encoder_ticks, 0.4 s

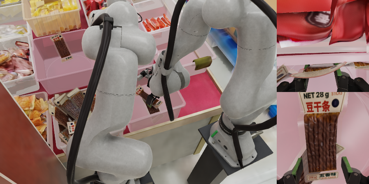R joints 5 25 24 -156 21 184 -21, 331 -64 25, 0 16 -99, 49 -86 -14, 76. L joints -35 43 15 -87 -11 149 -12, 736 -31 187, 33 -8 -94, -7 -100 6, 51. Camera -283 304 1113, 53 -24 -82, -41 -91 0
2109,2332,2327,270,2284,4139,1810,76,1651,2540,2213,1058,1924,3739,1916,51

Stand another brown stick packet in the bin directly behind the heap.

2123,2334,2318,271,2296,4142,1801,76,1651,2540,2213,1058,1923,3739,1916,12
